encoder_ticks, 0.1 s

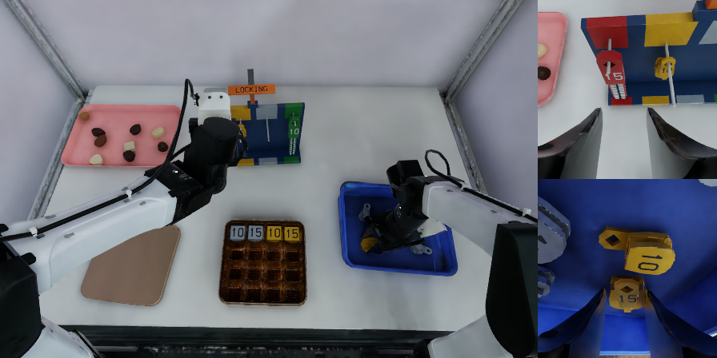R joints 2 99 52 -45 0 78, 263 -261 18, -1 0 -100, -96 -26 1, 31. L joints -38 102 69 3 -38 -16, 439 93 181, 92 7 -39, 6 -100 -5, 39. Camera 27 -23 737, 49 1 -87, 1 -100 0
2071,3171,2645,1539,2045,2931,31,1618,3203,2830,2078,1617,1868,39

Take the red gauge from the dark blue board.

2067,3153,2664,1513,2039,2927,0,1639,3204,2789,2117,1655,1853,39
